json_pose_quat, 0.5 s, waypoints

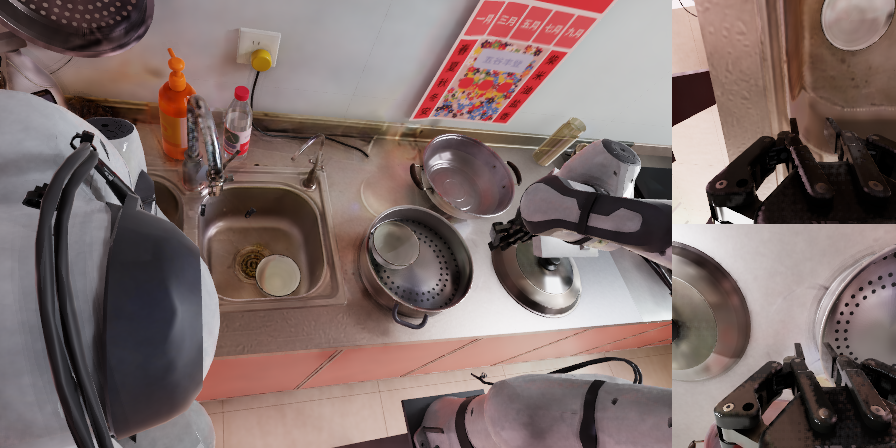R 360 -452 320, 0 0 -100, -1 100 0, 26. L 352 319 234, -18 0 -98, 98 -5 -18, 34. Camera 2 203 1051, 47 -31 -83, -15 -95 27
{"right": {"position": [0.360, -0.452, 0.320], "rotation": [0.001, -0.005, 1.000, -0.002], "gripper": 0.026}, "left": {"position": [0.352, 0.319, 0.234], "rotation": [0.064, -0.723, -0.685, 0.067], "gripper": 0.034}}

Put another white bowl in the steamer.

{"right": {"rotation": [0.000, -0.004, 1.000, -0.001]}, "left": {"position": [0.475, 0.444, 0.135], "rotation": [0.066, -0.706, -0.702, 0.068]}}
